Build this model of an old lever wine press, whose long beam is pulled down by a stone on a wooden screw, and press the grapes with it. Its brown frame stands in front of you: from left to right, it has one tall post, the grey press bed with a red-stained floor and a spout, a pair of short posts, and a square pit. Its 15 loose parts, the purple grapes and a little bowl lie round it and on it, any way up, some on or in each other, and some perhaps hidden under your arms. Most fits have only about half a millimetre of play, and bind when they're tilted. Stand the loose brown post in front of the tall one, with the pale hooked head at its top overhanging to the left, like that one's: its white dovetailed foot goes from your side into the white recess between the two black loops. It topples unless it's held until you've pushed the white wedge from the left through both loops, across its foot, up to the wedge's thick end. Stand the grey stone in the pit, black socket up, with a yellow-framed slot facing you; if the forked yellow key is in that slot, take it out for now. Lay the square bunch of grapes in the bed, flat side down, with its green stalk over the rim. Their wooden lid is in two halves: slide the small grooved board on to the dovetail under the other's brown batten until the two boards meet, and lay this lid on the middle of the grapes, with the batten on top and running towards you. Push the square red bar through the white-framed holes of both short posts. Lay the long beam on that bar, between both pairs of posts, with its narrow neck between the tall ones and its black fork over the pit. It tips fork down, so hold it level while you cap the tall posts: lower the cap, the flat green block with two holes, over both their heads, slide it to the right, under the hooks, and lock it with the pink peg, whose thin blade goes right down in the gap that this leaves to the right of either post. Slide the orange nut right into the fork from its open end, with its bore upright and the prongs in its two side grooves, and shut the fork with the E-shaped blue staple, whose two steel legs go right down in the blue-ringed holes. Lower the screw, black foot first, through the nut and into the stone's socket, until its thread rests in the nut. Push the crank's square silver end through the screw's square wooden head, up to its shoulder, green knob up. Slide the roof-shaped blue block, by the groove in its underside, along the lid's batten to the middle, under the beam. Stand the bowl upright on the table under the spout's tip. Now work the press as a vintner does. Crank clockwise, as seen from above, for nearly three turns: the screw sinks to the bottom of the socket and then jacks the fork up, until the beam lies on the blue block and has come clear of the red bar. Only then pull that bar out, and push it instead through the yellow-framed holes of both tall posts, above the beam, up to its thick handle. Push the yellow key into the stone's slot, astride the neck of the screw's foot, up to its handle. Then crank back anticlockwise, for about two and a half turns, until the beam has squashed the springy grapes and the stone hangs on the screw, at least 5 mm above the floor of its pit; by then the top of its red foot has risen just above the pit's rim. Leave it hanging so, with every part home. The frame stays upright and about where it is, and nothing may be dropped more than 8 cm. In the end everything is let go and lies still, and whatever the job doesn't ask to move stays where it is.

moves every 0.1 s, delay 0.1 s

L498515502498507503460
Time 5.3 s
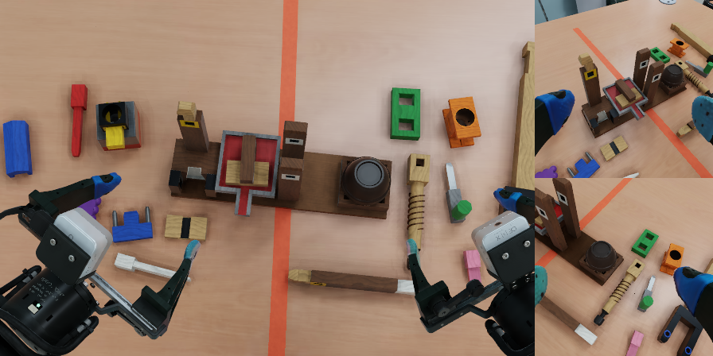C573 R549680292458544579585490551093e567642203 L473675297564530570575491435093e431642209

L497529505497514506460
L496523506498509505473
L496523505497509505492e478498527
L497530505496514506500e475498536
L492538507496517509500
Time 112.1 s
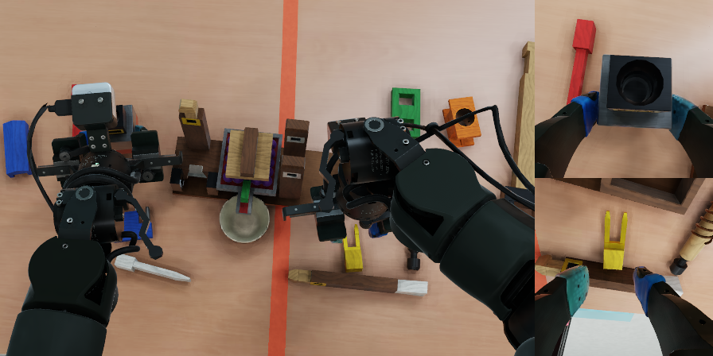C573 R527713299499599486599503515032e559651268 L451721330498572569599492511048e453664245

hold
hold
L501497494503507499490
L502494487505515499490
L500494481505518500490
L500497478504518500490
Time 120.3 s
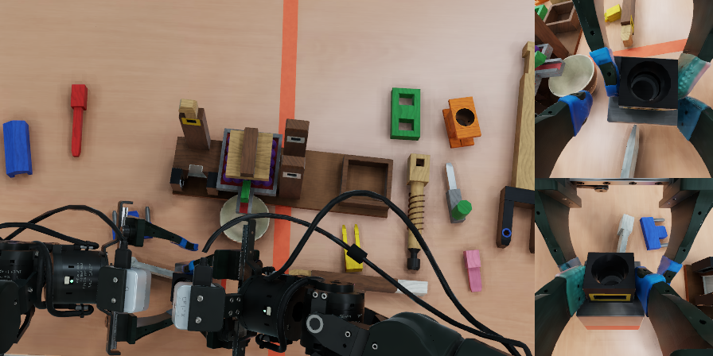C573 R481708282422559520505474596032e560660245 L480716288589545501491520403064e427652249

L494496498
L494495498
L493495499
L493495499
L494495500
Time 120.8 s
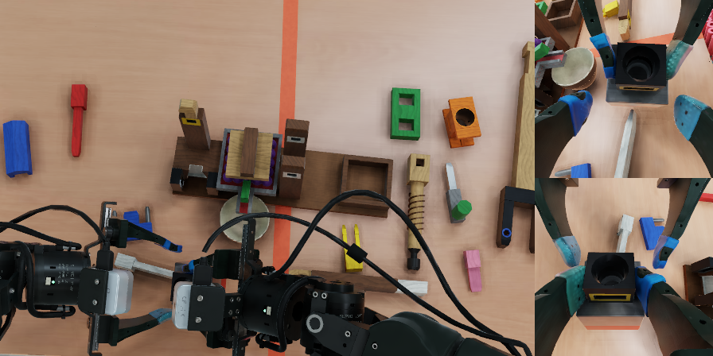C573 R481708282422559520505473596032e560660245 L475715287589546501490520403064e425649248

L494496500
L497497500
L499498500
hold
hold
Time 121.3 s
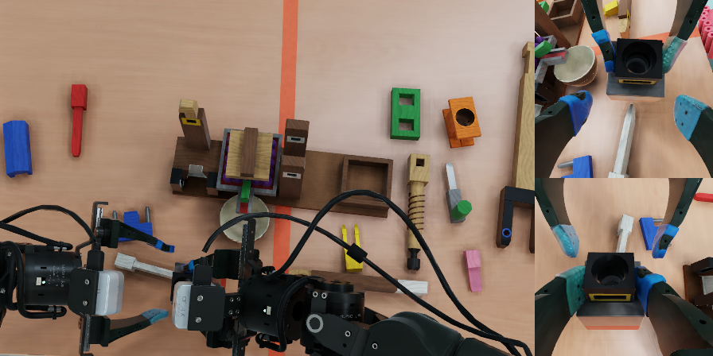C573 R481708282422559520505473596032e561660244 L474714287589545501490520403064e424648248

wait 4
R513496501500505503490 L496498501499500500483
R526491502501511505490 L492497501499500500483
R533494501500515505490 L490485499502501498490
R530497498499516506490 L490474496504501495500
R528497499500517507490 L495481496503501496500
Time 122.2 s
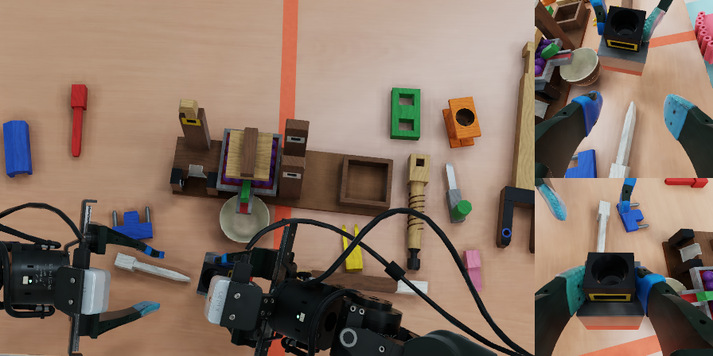C573 R490705283422553534523472593032e566657239 L471710287590543501491521403048e422647247

R529498500500517506490 L500495497
R530499500500516506490 L502500499
R529499502500516507490
R528499504500517507490
R528500505500517506490
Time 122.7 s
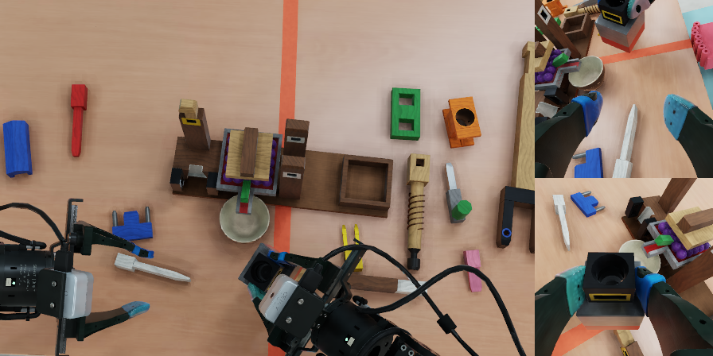C573 R503703285430542558553476581032e571654230 L470706286591541501490523403048e420644246

R529503507500517505490
R530505508500517505490
R529505510500517505490
R526503511500517506490
R525501512500517506490
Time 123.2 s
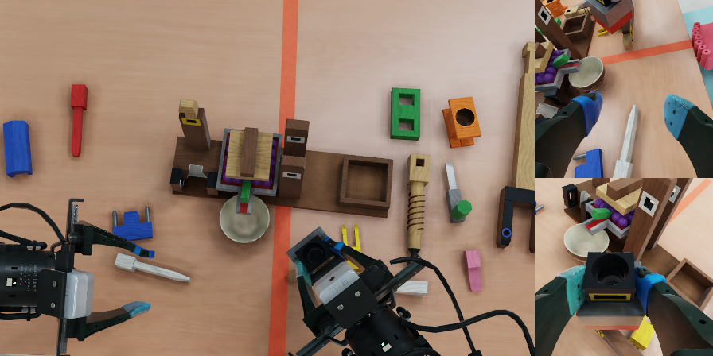C573 R517703289448534578579484560032e570653224 L470706286591541501490523403048e420644246

R525502513500516506490
R523501516501516506490
R522501518502517505490e484507493
R520501519502517506490e482509495
R519502519500517507490
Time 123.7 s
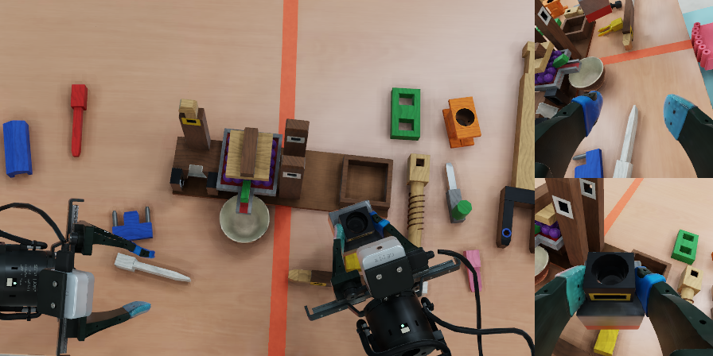C573 R528703298473527593596495529032e564656222 L470706286591541501490523403048e420644246

R515502522500517506490
R510499525502516505490
R504499517501509504490
R502501514501507503490
R502502514501508503490
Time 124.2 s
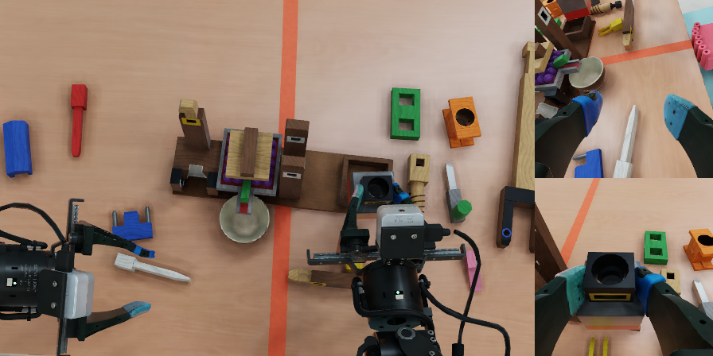C573 R533704307494525597600503506032e556660224 L470706286591541501490523403048e420644246

R499501514501508503490
R500500512501506502490
R500500507501503501490
R500502504501502500490
R500505504
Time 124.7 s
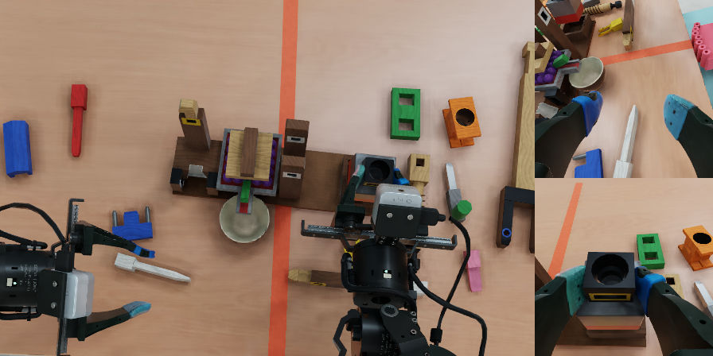C573 R532705312503524597600508495032e550662227 L470706286591541501490523403048e420644246

R499506504501501500490
R500506505
R498506504501501501490
R499503503
R498500502
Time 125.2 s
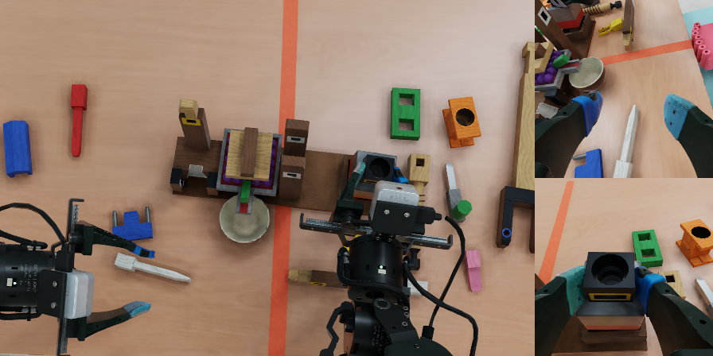C573 R533707313507524597599508491032e548663229 L470706286591541501490523403048e420644246

R499499501
hold
R498499500
R498499500
hold
hold
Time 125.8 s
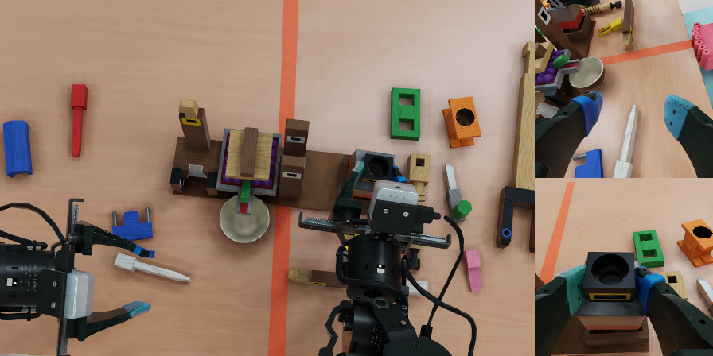C573 R532707313506524597599509492032e547663230 L470706286591541501490523403048e420644246

hold
hold
R499502500
R499505499
R498505500
R498504501500499499490
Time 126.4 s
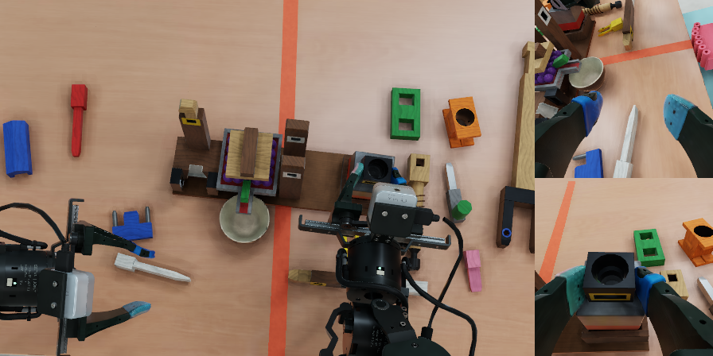C573 R532708313506523597599508492032e547663230 L470706286591541501490523403048e420644246

R501502500
R504499500500501500490
R504498498
R504500496
R503505496
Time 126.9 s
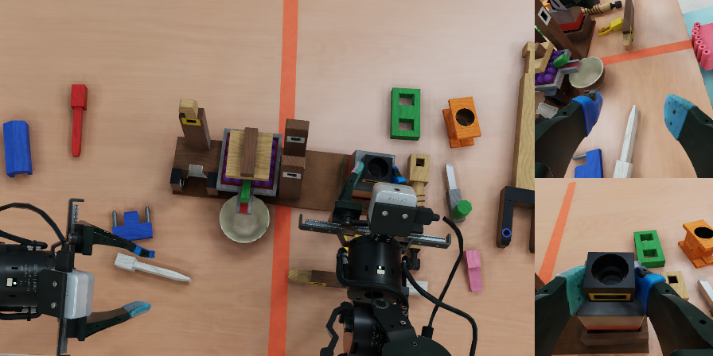C573 R533708313505523597599508493032e547663230 L470706286591541501490523403048e420644246

R502507497
R499508499498500498490e503500506
R497506501497500497490e502501507
R496506501496499495490
R497506502496500496490
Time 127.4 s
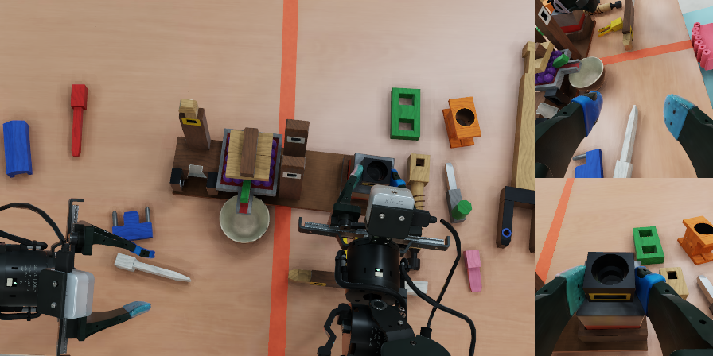C573 R532710313506524597600504493032e548663232 L470706286591541501490523403048e420644246

R498504501497500497490
R498501500
hold
hold
hold
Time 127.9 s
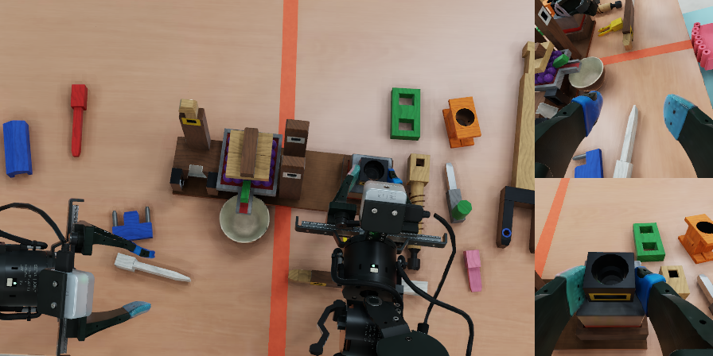C573 R532711314507526596600502493032e547663233 L470706286591541501490523403048e420644246

hold
R500504500
R499507500500500498490
R500506500
R500505500500501498490
R500506500
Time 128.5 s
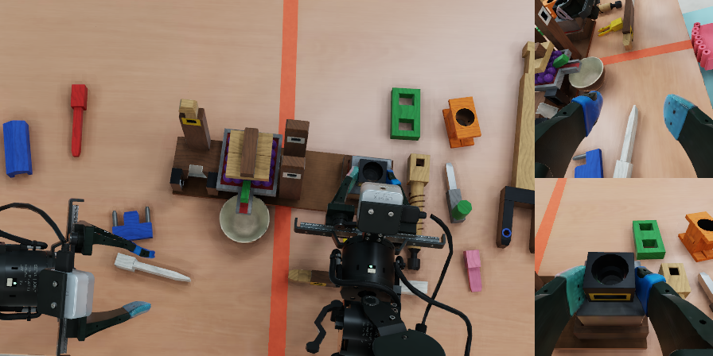C573 R532713314507526596600499493032e546664234 L470706286591541501490523403048e420644246

R500504500
R500503500
R500503500
R500503500
hold
R500501500499501500514
R500501500500501500512
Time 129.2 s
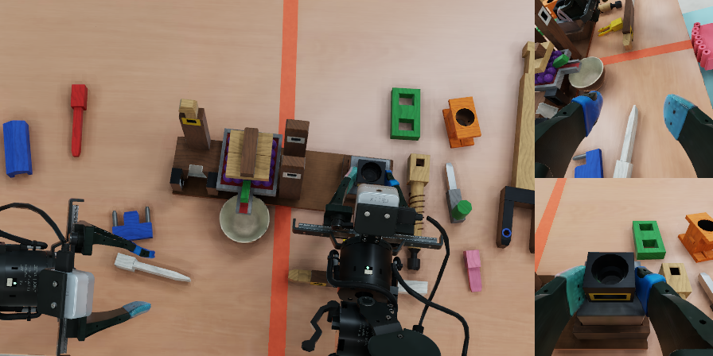C573 R532713314508525597600498492032e545664234 L470706286591541501490523403048e420644246

R500502500500500500510
R501503498
R502503497
R502502498
R501498486 L494503505501499508485
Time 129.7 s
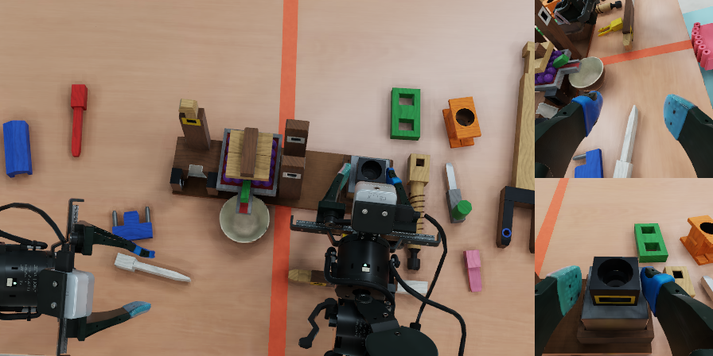C573 R531713314508524597600499492042e546664234 L470706286591541501490523403048e419643246

R499495474 L487507509503498516485
R496497475493495496500 L482505511504498518492
R494499484489490492500 L482504511503498518500
R493496491489488490500 L483505511503498518500
R491497491489488490500 L484505511504498518500
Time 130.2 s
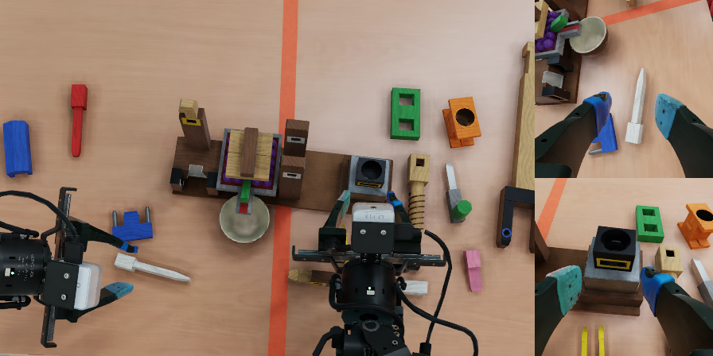C573 R531712306503535594600490501042e551662228 L463710290577564506487525404033e417640245

R490498491489487491500e512495494 L483505511504498518500
R490497494489488491500e508496495 L483504511503498518500
R492499493489490491500 L490501506502498510500
R492499493489488491500 L498499502
R489499493488487491500
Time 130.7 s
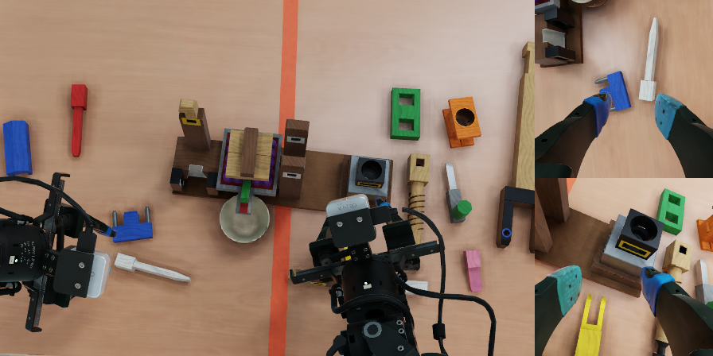C573 R527712303493555583594476524042e558660227 L457712295558580512484526405033e415636244

R489497494489487491500e506499505 L498499501e498495505
R488497494490487491500e503500505 L498499501e497494505
R492499493489488491500 L497500501
R491498494489488491500 L500499502
R491498494489488490500
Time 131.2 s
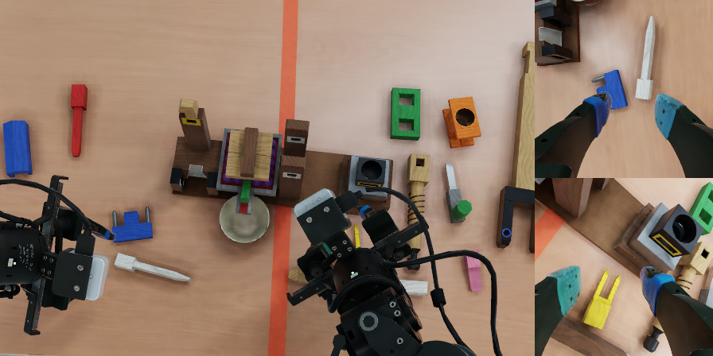C573 R523712299487574566581470550042e562659231 L456713294558581512484526405033e414635245

R489498494489487491500
R489499494489487491500
R489498494489487491500
R488499493488488491500
R489499493489488490500
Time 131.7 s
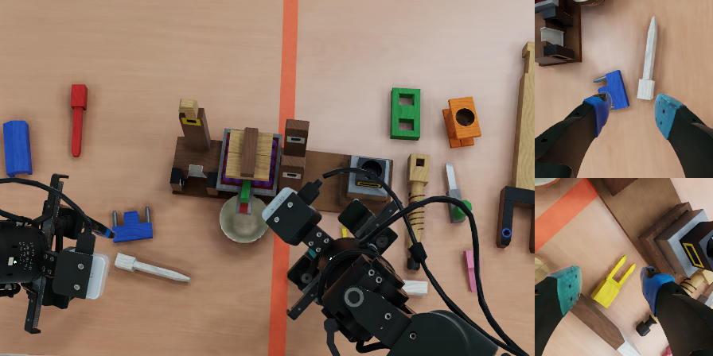C573 R519711296489588545563471572042e561660239 L456712294558580512484526405033e414635245

R491500494489488490500
R492501493488488490500 Le498496505
R492501493488487490500 Le498496505
R490500493488487490500
R491500493488488490500
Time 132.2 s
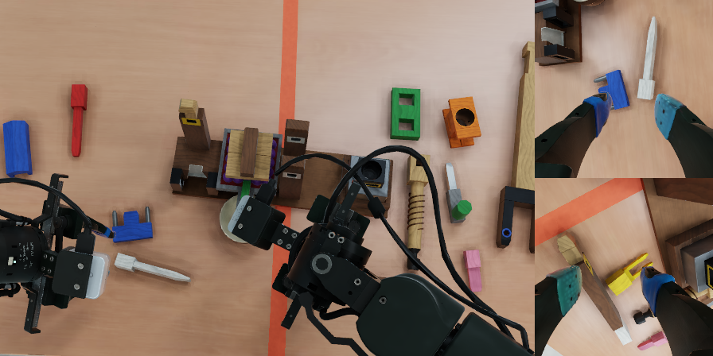C573 R515711293498597523541480589042e556661248 L456712295558580512484526405033e414634246

R491500493488488490500
R493501493489488490500
R493502494489487490500
R493504494488487490500
R500505501494491491500
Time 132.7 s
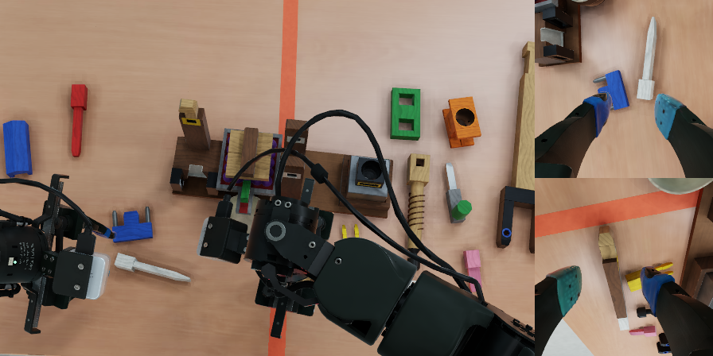C573 R509712289512599498517500599042e549659258 L456712294558580512484526405033e414634246

R503507504499496494500
R502509499499498497500
R500508498498497498500
R500508498498497498500
R500508498498497499500
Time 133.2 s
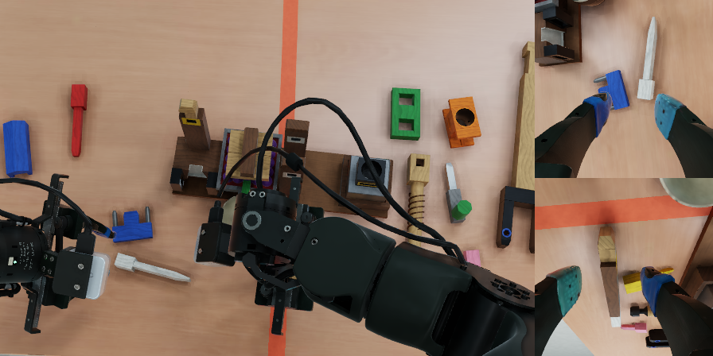C573 R510715289519598497513501599042e546657265 L456712294558580512484526405033e414634246

R500506499
R500503500 Le499497504
Le499497504
hold
hold
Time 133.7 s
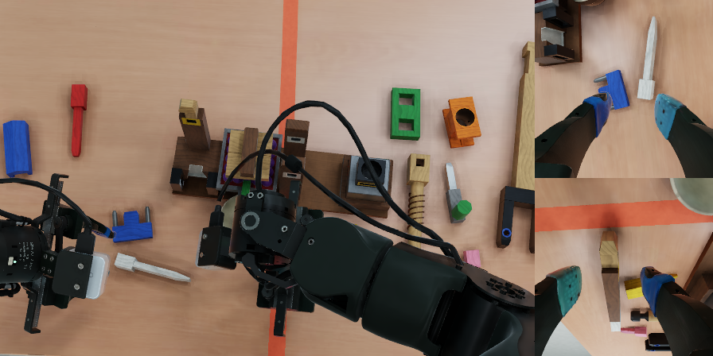C573 R510717289519598495511503599042e546657265 L456712295558581512484526405033e413633247

hold
hold
hold
hold
hold
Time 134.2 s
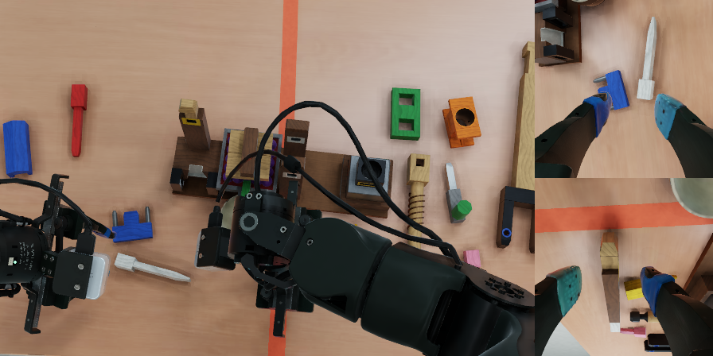C573 R510717289519598495510503599042e545657265 L456712294558580512484526405033e413633247

hold
R502508499
R504516497
R505517496
R504515494
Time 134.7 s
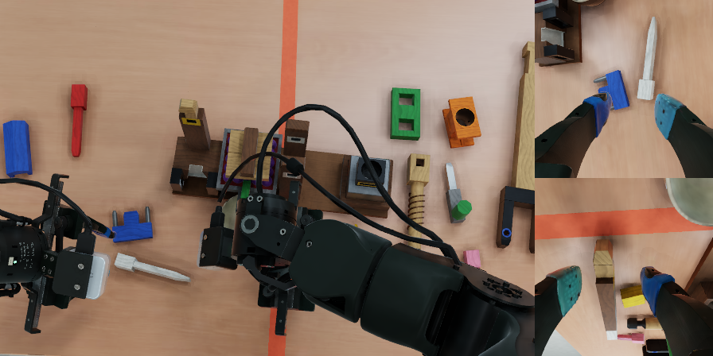C573 R511721290519598497510501599042e545657265 L456712294558580512484526405033e413633247

R503511496498500499500
R503508496
R501504497499500500460e497504493
R500502498499500500460e498504493
R499501495498501501471
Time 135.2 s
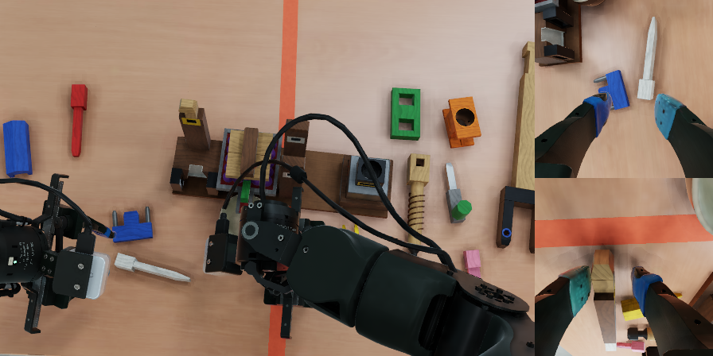C573 R512725289520598496509502600021e544658263 L456712295558580512484526405033e413633247

R500501497499501500486
R501501497500501500486
R501501497499501500486
R500496498
R500490501500501500490
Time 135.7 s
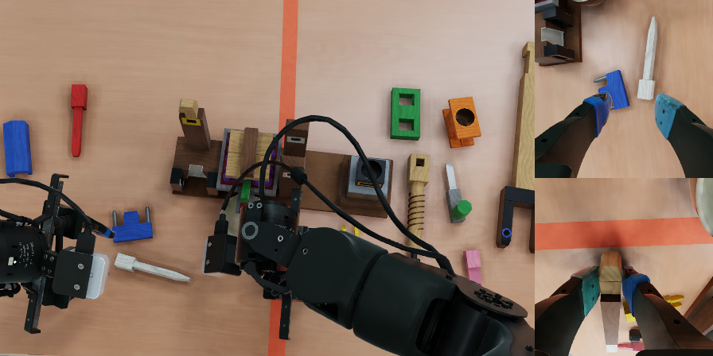C573 R512725289520598495509503600014e544658263 L456712295558580512484526405033e413633247

R501483503
R501480503
R500487503
R500495503
R502498502
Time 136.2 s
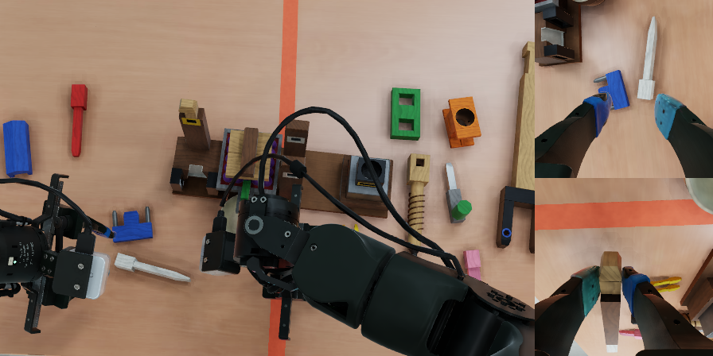C573 R511719288519598495509503600014e546658262 L456712295558580512484526405033e413633247

R502499502
R501499503
R501499503
R501499502
R501499502
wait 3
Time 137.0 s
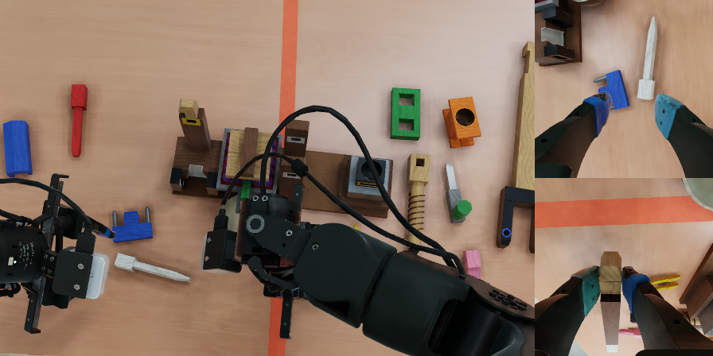C573 R512719289520598495510503599014e547658262 L456712295558580512484526405033e413633247

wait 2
R494487498501501508490
R488475497502501516490
R484468497503501520490
R483467496503500521490
R483467497503500521490e527491500
R484467497503500521490e526489502
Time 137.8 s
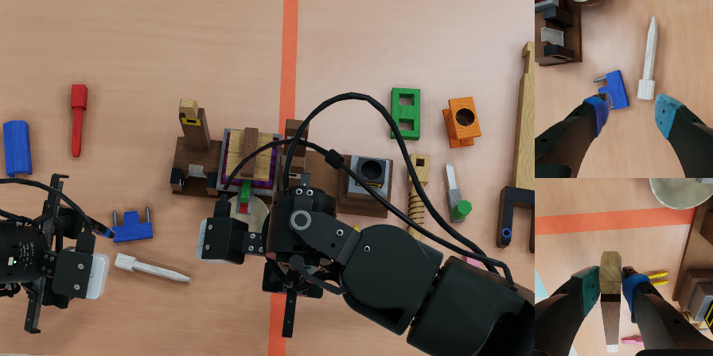C573 R507704288488599499512502599014e557657260 L456712295558580512484526405033e413633247

R485466500505500519490
R485467499504500519490
R483466499503500520490
R484468498503500520490
R481468500503500520490e513493496
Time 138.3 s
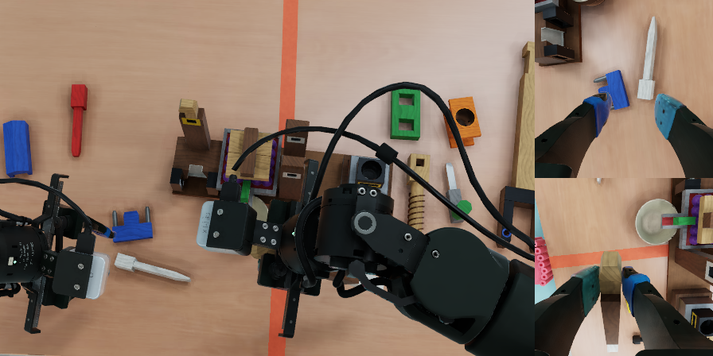C573 R501687289456590508513498599014e566653258 L456712295558580512484526405033e413633247

R481470501503500520490e510495497
R478471506504500520490
R476473508503500520490
R473483511502500519490
R472491516502501519490
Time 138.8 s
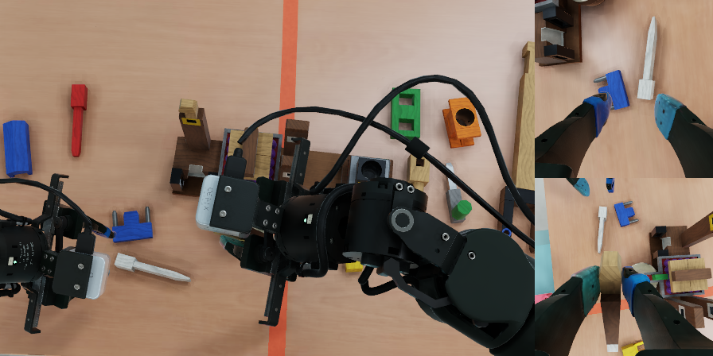C573 R492675292431571513515496599014e569652257 L456712295558580512484526405033e413633247

R474498521502501519490
R475500524502501519490
R481502528502501519490
R486502527502500517490
R493503519500501510490
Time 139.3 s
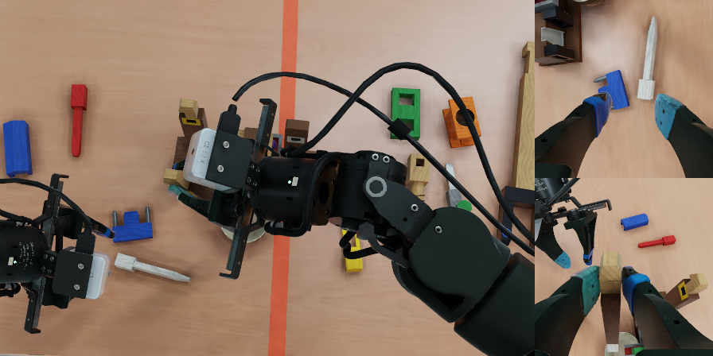C573 R481674304411543518518495598014e563655258 L456712295558580512484526405033e413633247

R496501516500500509490
R497500515502499510490e500494512
R499502517501500509490e501492514
R500504513501500506490
R500503508500500504490
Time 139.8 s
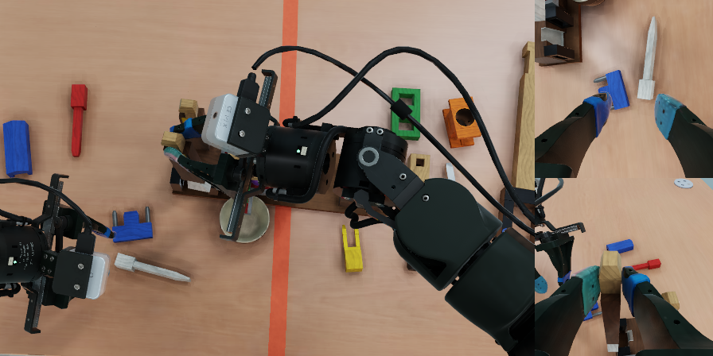C573 R481674313406527520520495598014e561654262 L456712295558580512484526405033e413633247

R497504502500499504490
R496505501500498503490e500495508
R497508500499498502490e500494510
R499508502500499502490
R500509502
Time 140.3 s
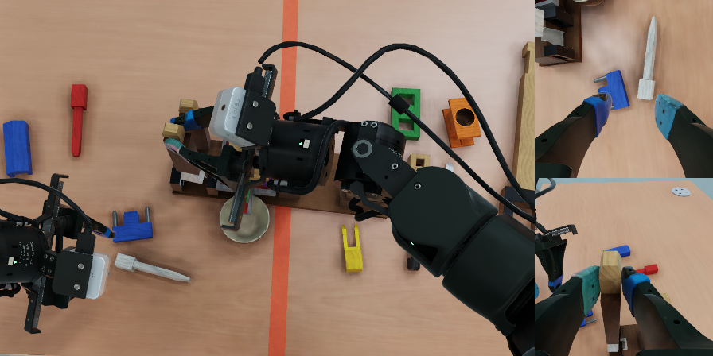C573 R481677315404521520519496598014e560652265 L456712295558580512484526405033e413633247

R498506500
R497501498
R497499498e501496505
R497500498e501497504
R499501498
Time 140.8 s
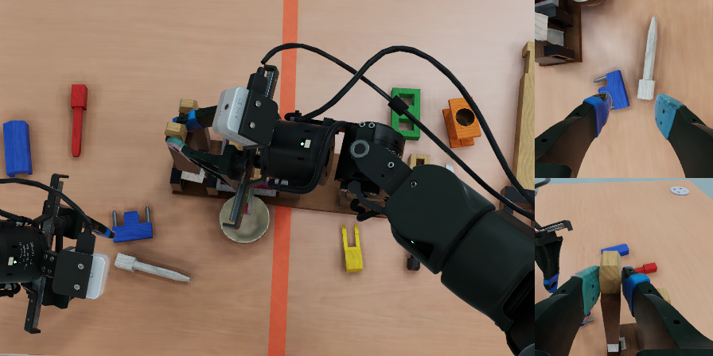C573 R480678316404521520519496598014e560652266 L456712295558580512484526405033e413633247

R500501498
hold
hold
R500504498
R501506497499499501490
R501507497
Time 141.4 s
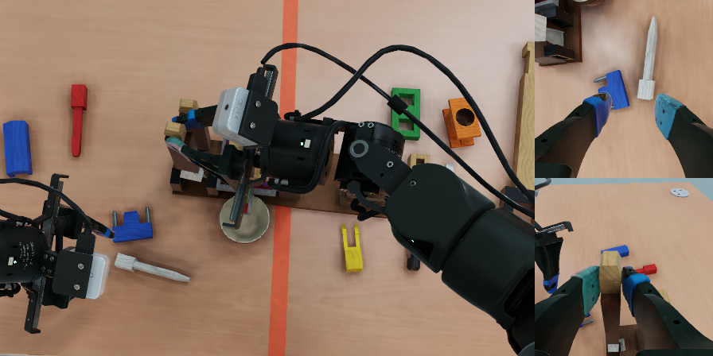C573 R480679316404520520519496598014e560652267 L456712295558580512484526405033e413633247

R500504498
R498501498
R498500498
R498500498
R498500498
R498500498
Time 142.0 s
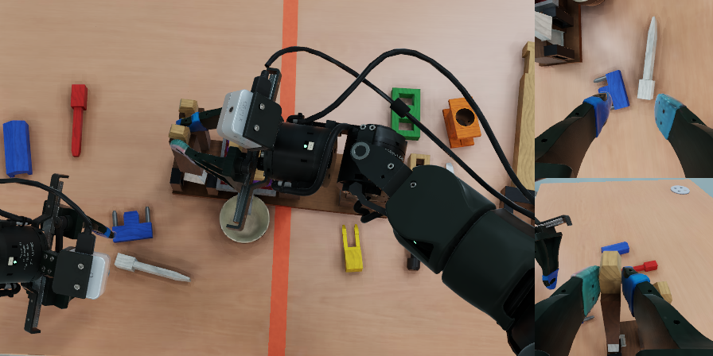C573 R481680316404520519519497598014e560652267 L456712295558580512484526405033e413633247

hold
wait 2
R500507500
R500513500
R500517500
R501516499
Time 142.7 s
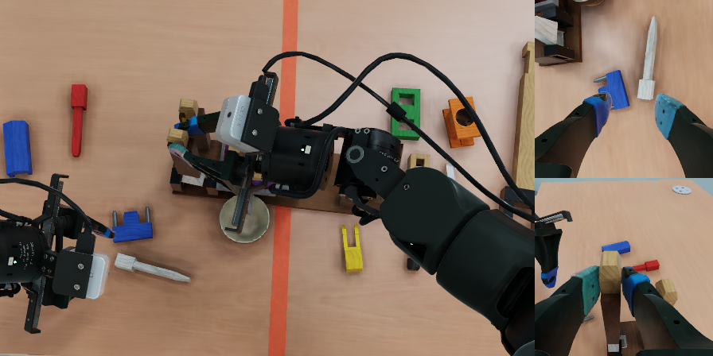C573 R480683316404520519519496598014e558652267 L456712295558580512484526405033e413633247

R501511499
R501509500
R500508500
R500509500
R500508500
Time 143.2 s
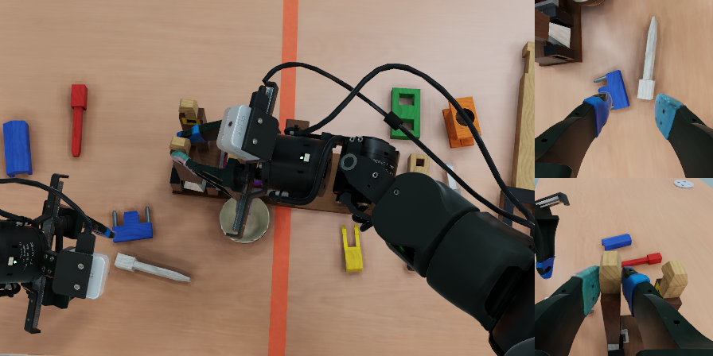C573 R480688315404520519519496598014e556653267 L456712295558580512484526405033e413633247

R500505500
R500503502499502500490
R501503503500505501490
R500502502500504501490
hold
